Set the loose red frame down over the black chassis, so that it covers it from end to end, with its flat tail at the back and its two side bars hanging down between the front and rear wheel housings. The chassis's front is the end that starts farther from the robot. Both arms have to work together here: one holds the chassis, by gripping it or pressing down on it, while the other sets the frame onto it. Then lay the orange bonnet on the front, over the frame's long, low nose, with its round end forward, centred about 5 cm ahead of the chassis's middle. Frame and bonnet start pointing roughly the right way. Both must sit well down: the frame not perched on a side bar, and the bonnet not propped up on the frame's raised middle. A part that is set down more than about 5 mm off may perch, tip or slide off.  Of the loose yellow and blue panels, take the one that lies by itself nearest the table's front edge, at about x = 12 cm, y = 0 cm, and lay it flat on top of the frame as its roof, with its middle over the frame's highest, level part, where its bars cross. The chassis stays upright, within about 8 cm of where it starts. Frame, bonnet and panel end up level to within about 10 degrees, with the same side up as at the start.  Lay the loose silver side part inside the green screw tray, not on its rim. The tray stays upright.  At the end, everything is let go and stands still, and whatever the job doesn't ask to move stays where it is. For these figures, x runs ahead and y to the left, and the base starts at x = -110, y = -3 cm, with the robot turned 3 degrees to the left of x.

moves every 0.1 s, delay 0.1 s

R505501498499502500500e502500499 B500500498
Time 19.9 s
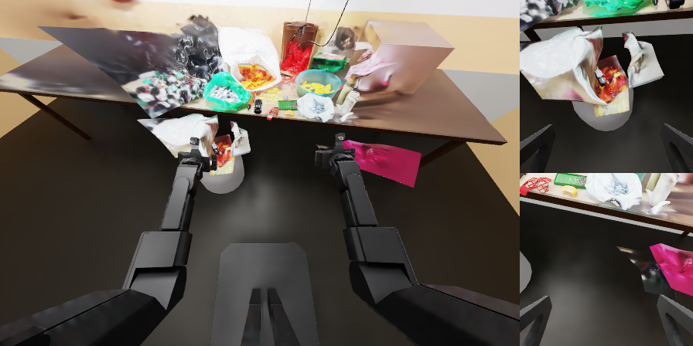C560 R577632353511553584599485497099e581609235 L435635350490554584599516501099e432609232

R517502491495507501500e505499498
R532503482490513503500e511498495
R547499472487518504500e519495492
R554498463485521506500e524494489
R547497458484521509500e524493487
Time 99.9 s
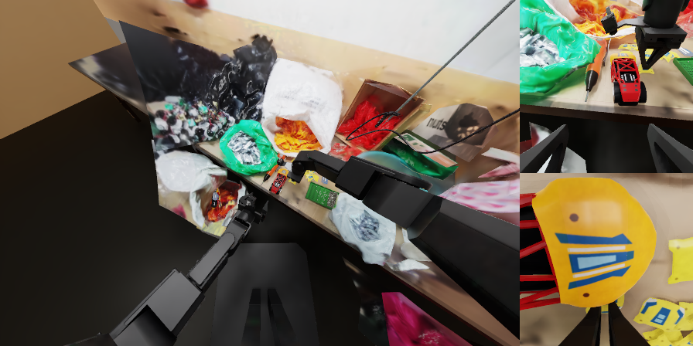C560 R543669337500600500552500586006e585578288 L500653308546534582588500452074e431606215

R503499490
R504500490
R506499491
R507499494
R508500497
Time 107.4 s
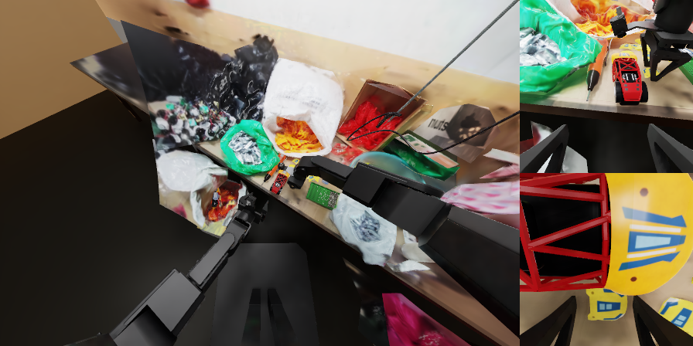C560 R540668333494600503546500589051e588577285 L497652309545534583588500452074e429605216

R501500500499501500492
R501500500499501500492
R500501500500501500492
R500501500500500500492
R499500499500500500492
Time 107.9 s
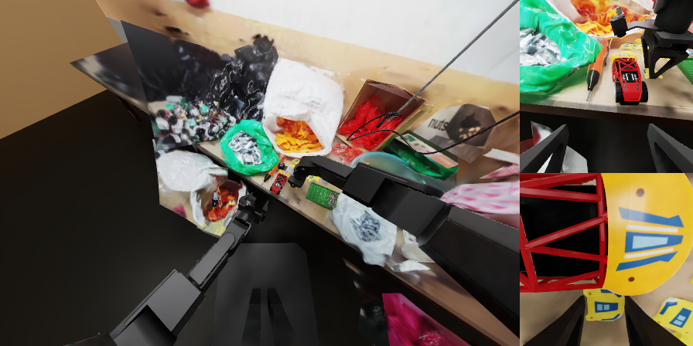C560 R540668334494600503547500588036e588577285 L497652309545534583588500452074e429605216

R500500500500500500492
R499500500500499500495
R500500501500500500506
hold
hold
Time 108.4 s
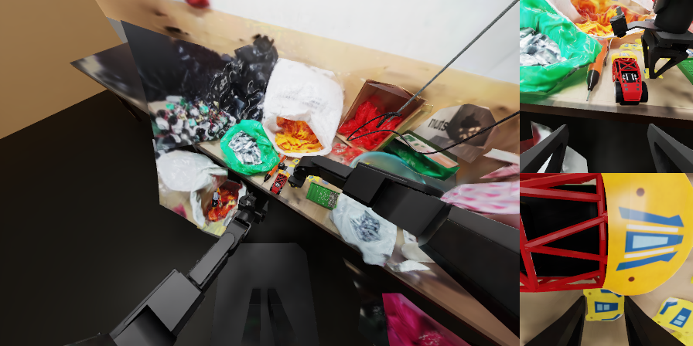C560 R540668334494600503547500588036e588577285 L497652309545534583588500452074e429605216

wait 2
R500493500
R500486500
R499474502
R499464503
R501458504
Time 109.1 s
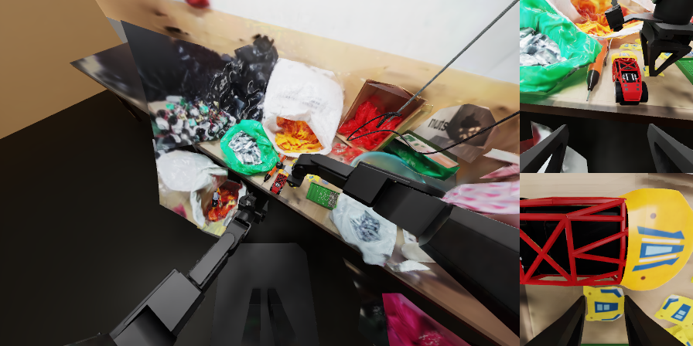C560 R537663332494600500546503589036e589577285 L497652309545534583588500452074e429605216

R496453505503500501500
R478464507503499502500
R468477509504499502500
R470487506
R465493502502498502500
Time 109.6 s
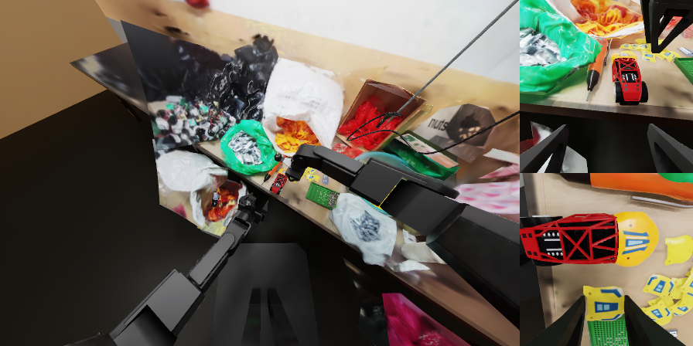C560 R533651333495600501549502587036e592575285 L497652309545534583588500452074e429605216

R472497503502498502500
R479499503
R487501503
R491502504
R494500504e494495508
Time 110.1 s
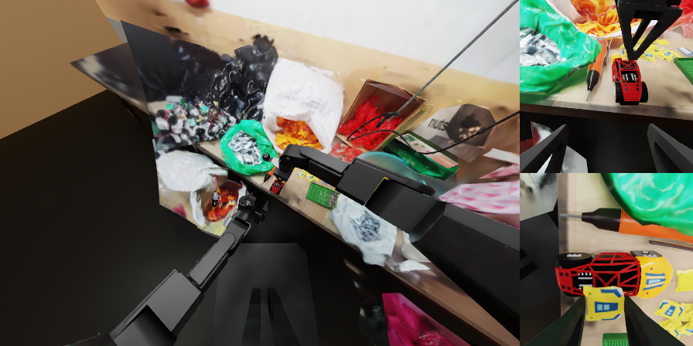C560 R521650332492600501547502588036e585577287 L497652309545534583588500452074e429605216

R498502504e497495507
R501503505
R503502505
R501503503
R499504503
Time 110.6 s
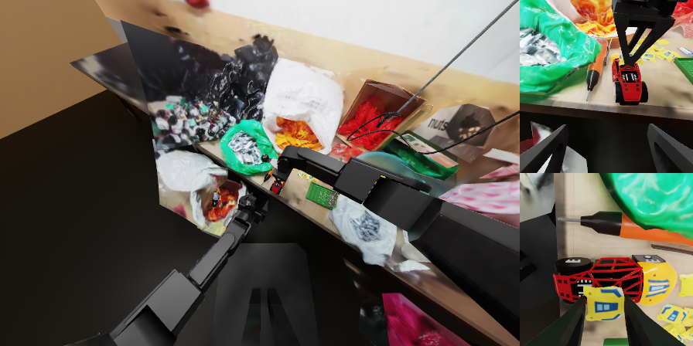C560 R520652333493600502548502588036e583577288 L497652309545534583588500452074e429605216

R500504503
R501504502
R501502502
hold
hold
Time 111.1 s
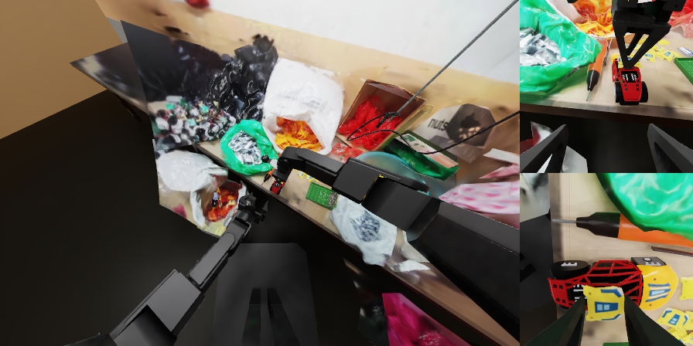C560 R520654333493600502548502588036e582577288 L497652309545534583588500452074e429605216

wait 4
R500501502501499499500
R500503502
R500502502501499499514
R501501501500499499514
R501500501500500500509
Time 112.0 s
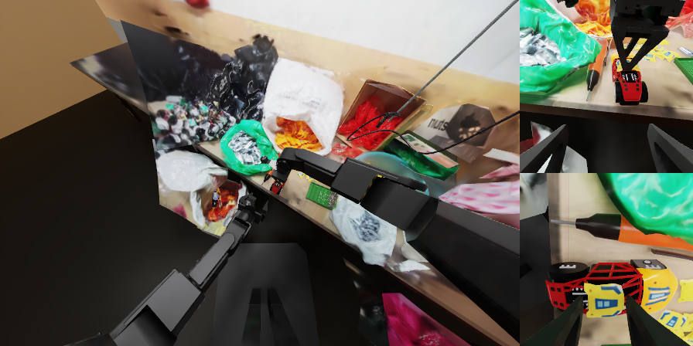C560 R520655333495600503546500589044e581577289 L497652309545534583588500452074e429605216

hold
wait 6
R502491501
R502482501
R512475503501508501500
R525473506501516501500
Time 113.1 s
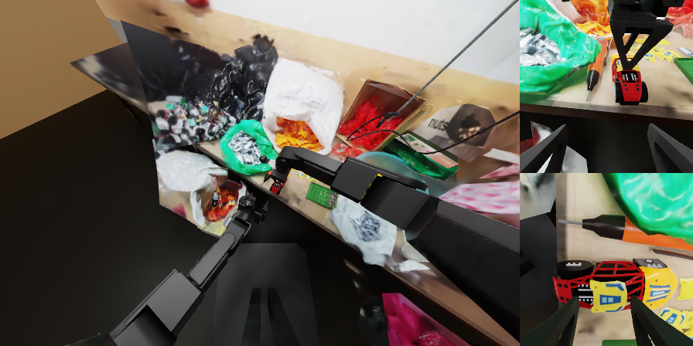C560 R519652333495600502548501588048e582577289 L497652309545534583588500452074e429605216

R549486506500526500500
R559498504499532500500
R562507495496534500500e533502476
R561509493496534500500e530500477
R562505498498533499500
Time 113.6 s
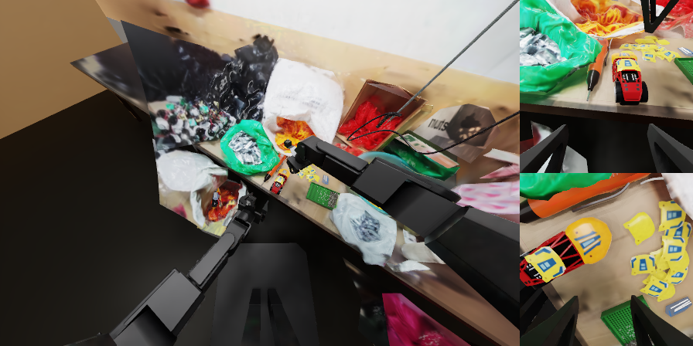C560 R541645340497600504586501551048e594576282 L497652309545534583588500452074e429605216

R560504499497534500500
R560506497497534500500
R563508497496535499500
R567513496496536499500e515497489
R568518497496535498500e511496493
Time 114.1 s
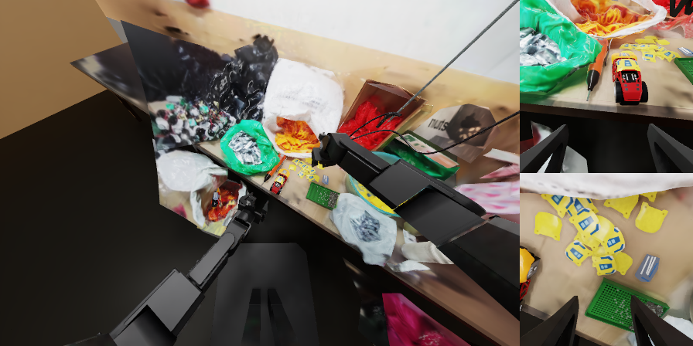C560 R567644344497600504600504492048e602576277 L497652309545534583588500452074e429605216

R550524495496521497500
R527529495497509499500
R512533493497504499500
R505534493498504500500
R498532493498503501500
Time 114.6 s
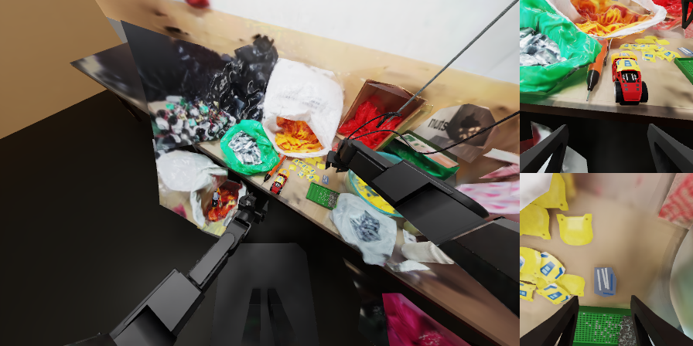C560 R584654345501600502594500466048e602576276 L497652309545534583588500452074e429605216

R500528492497502501500
R502524492497502500500
R502520493
R500511496
R499505497
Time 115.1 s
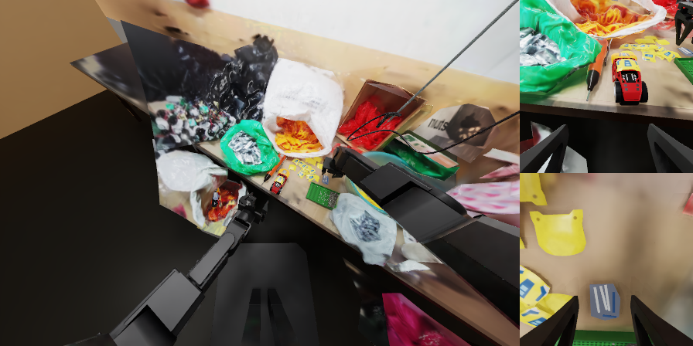C560 R584665343501600500593499464048e597578278 L497652309545534583588500452074e429605216

hold
hold
R499501499
R499502499
hold
hold
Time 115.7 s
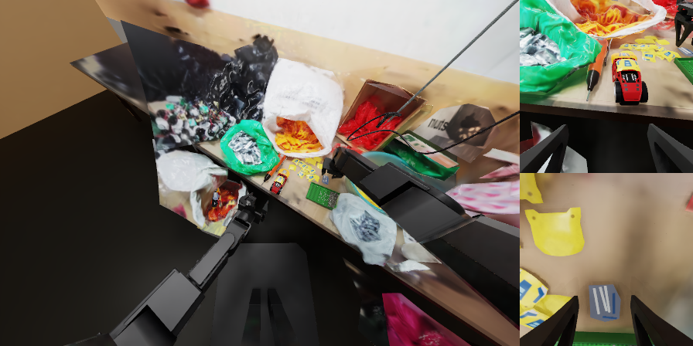C560 R584665343501600500593499464048e596579278 L497652309545534583588500452074e429605216

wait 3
R499502500500499501500
R499504501
R501505501
R501505502499499500500
R501503504
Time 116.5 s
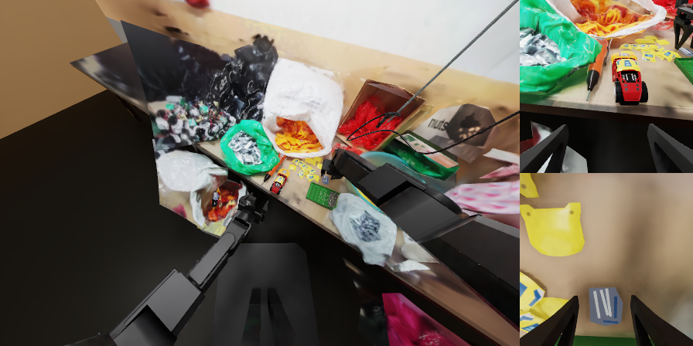C560 R583667343500600499594500465048e595579278 L497652309545534583588500452074e429605216

R501502505
R501502503
R500502502
R501501502
hold
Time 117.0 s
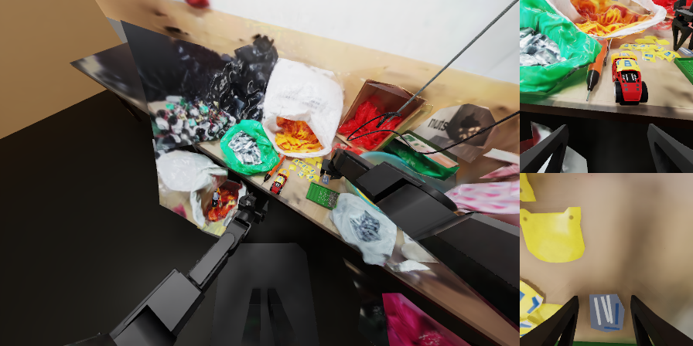C560 R584668343499600499594500465048e594579280 L497652309545534583588500452074e429605216

hold
hold
hold
R501501501
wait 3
R501501501
hold
R501501501
hold
R501501501501500500495
R501501501501500500495
R501501501501499500492
R500501500500499500492
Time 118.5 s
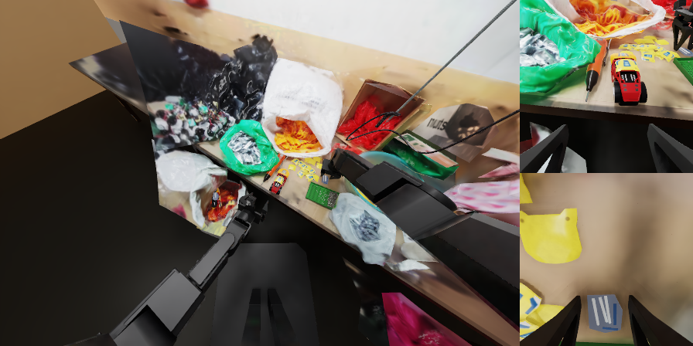C560 R587670342499600499593500464043e596580278 L500653308546534582588500452074e431606215

R500501500500499500492
R499501501501499500492
R498501501501499500492
R498501499500499500492
R498501499500499500492
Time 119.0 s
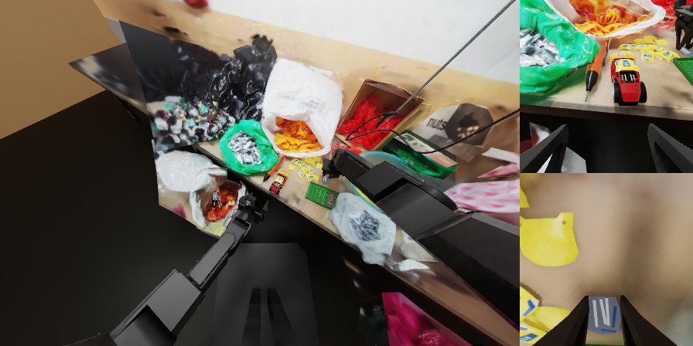C560 R587670342500600500593500464027e596580279 L500653308545534582588500452074e431606215

R499501500500499500492
R499501500500499500492
R499501499500500500495
R499501499500499500495
R499500500500500500506
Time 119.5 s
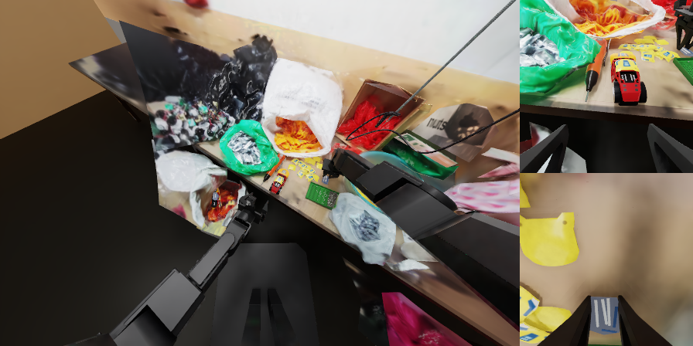C560 R587670342499600500593500464024e596580279 L500653308546534582588500452074e431606215

hold
hold
hold
R499493501
R499486501
R500477498
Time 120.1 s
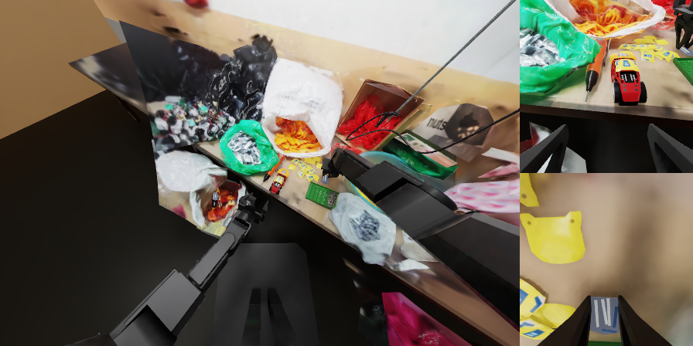C560 R585668343498600500593501464024e597580278 L500653308546534582588500452074e431606215

R504473492
R505480479
R497488470
R492496472
R491500473
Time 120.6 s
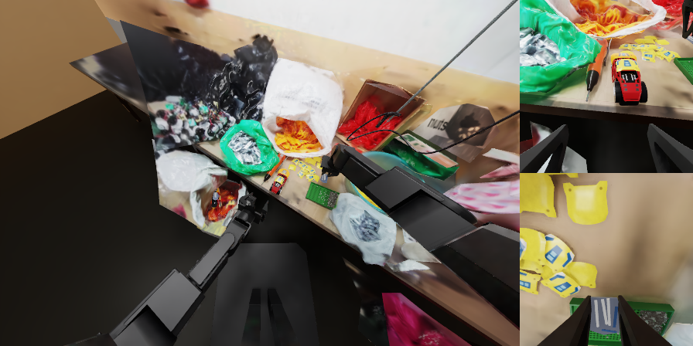C560 R579659337498600500593502464024e603581271 L500653308546534582588500452074e431606215

R497498476
R498500475
R502502479
R504504483
R507506486
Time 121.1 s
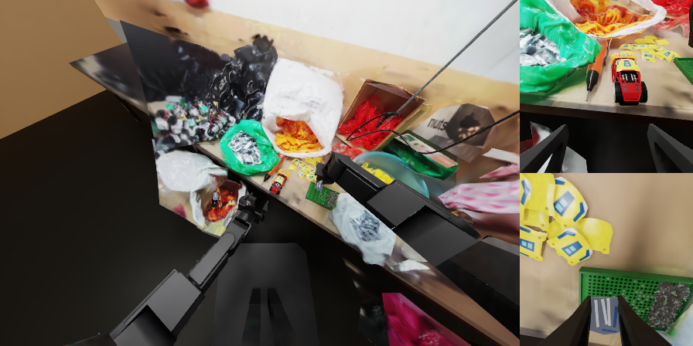C560 R571658328497600501594503465024e604585265 L500653308546534582588500452074e431606215

R508508485
R508508486
R507507489
R506506490
R505506489
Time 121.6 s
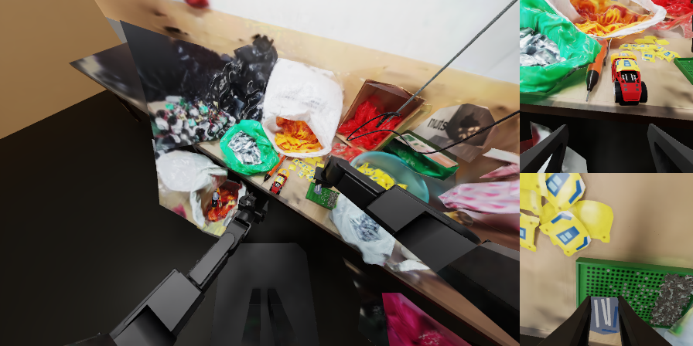C560 R570660325497600500594503465024e604586262 L500653308546534582588500452074e431606215

R504507488
R505506490
R507504492
R507503494
R507503495
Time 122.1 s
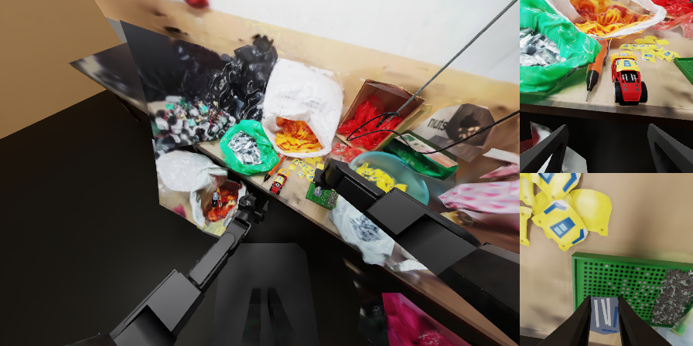C560 R570661323497600500594502465024e604587261 L500653308546534582588500452074e431606215

R507503494
R508503494
R505503495
R505502498
R505500500
R505500500
